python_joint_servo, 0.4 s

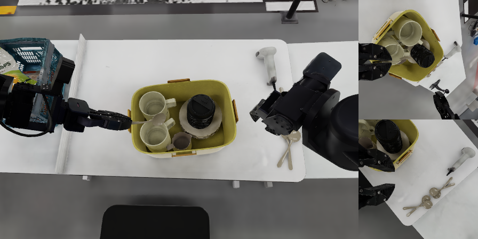R joints -57 -96 72 -125 -157 10 -63, 350 -402 246, 19 -5 -98, -67 -73 -9, 28. L joints -60 51 -74 -113 100 45 2, 360 -22 241, 4 -77 -63, -70 -47 54, 4. Camera 141 -202 845, 35 5 -94, -1 -100 -5
right.servo_j([-0.999, -1.673, 1.260, -2.183, -2.739, 0.180, -1.094])
right.gripper.move(0.028)
left.servo_j([-1.055, 0.889, -1.293, -1.964, 1.745, 0.793, 0.043])
left.gripper.move(0.004)

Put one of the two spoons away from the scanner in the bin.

right.servo_j([-0.885, -1.678, 1.387, -1.978, -2.323, 0.332, -0.711])
right.gripper.move(0.045)
left.servo_j([-1.095, 1.015, -1.340, -2.257, 1.269, 0.782, 0.001])
left.gripper.move(0.000)
